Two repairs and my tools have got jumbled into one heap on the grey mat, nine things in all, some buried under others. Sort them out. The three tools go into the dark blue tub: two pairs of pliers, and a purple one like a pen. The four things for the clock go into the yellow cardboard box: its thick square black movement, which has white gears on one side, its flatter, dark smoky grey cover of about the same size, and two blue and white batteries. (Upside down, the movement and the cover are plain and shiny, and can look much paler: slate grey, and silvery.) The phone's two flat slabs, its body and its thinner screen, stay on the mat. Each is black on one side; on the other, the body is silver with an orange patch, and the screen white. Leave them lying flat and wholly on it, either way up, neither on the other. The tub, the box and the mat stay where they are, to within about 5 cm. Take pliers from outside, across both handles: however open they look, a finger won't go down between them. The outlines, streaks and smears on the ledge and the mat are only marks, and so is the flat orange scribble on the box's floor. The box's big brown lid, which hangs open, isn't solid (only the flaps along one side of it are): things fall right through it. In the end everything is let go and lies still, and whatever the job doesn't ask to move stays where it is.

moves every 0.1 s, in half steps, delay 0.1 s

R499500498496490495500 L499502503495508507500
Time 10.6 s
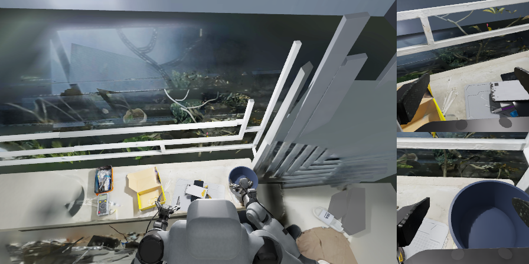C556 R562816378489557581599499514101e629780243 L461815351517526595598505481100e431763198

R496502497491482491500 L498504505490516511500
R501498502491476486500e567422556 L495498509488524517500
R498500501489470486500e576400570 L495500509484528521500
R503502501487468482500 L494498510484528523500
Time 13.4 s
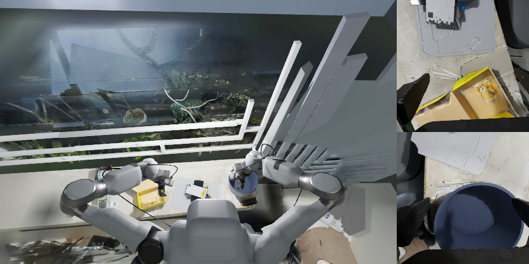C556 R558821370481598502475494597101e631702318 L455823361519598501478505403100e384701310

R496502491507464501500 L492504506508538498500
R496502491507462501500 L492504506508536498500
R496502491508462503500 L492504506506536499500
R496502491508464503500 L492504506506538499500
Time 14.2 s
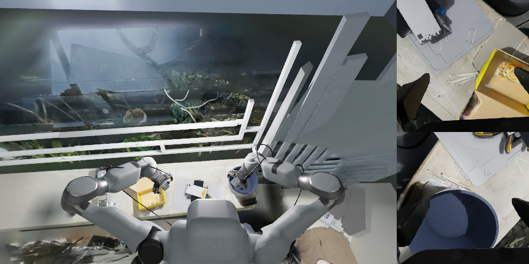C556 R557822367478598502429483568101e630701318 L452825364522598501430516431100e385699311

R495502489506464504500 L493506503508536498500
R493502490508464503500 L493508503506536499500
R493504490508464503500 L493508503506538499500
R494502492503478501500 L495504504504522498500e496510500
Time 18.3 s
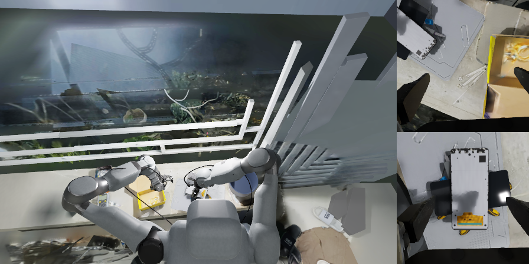C556 R497839365487598514532490594090e575703352 L451826365523597499411521459100e385701312

R500498504
R500498504
hold
hold
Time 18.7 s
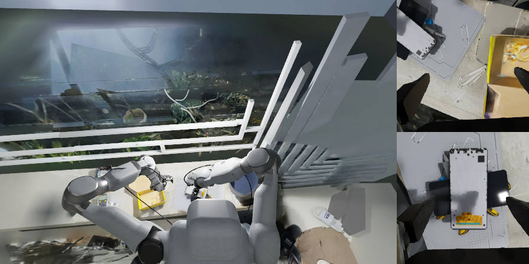C556 R497839365487598514532490594090e575702352 L451826365523597499411521459100e385701312

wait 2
R501522502
R502544504501500497500
R504554500
R501548502
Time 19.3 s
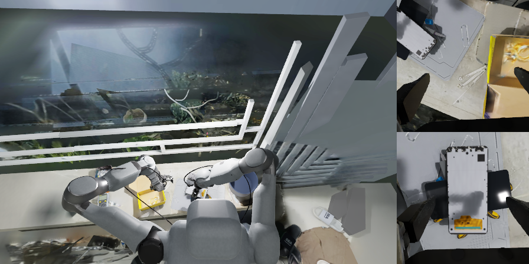C556 R497843366488598515532490594090e573704353 L451826365523597499411521459100e385701312

R502542504
R501536502
R503534501e505538506
R501534502e508540507
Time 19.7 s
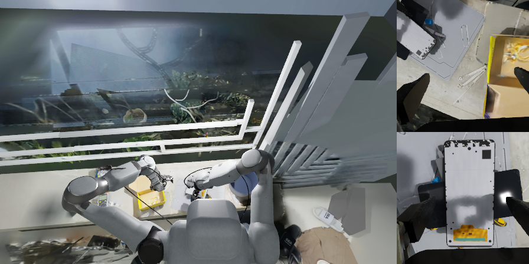C556 R497851366489598515532489594090e571711355 L451826365523597499411521459100e385701312

R502522499500500500484
R500508500500500500484
R501502502500500500460
R500502500500500500460
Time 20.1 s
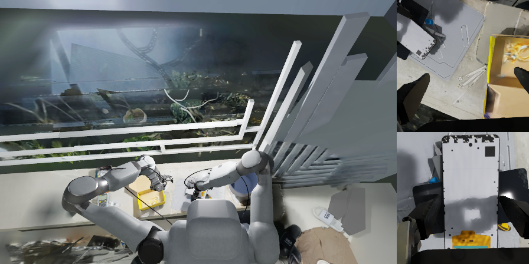C556 R497855367489598515532489594073e572715356 L451826365523597499411521459100e385701312

R499502498500500500460
R502502499500500500460
R501488497500500500460
R501472497
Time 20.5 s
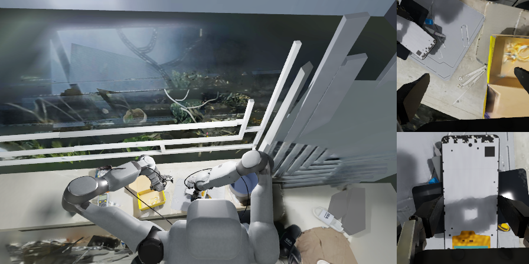C556 R497855367489598515532489594070e572715356 L451826365523597499411521459100e385701312

R497452499
R496440502
R496438502
R496440500
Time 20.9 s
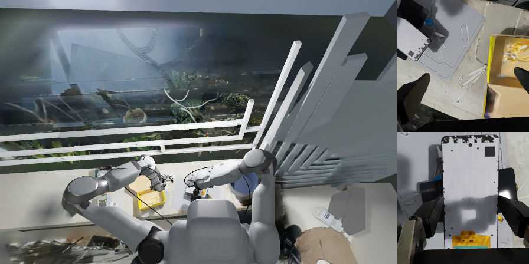C556 R498848366489598515532489594070e574710355 L451826365523597499411521459100e385701312

R497462499
R497484499
R500498496
hold
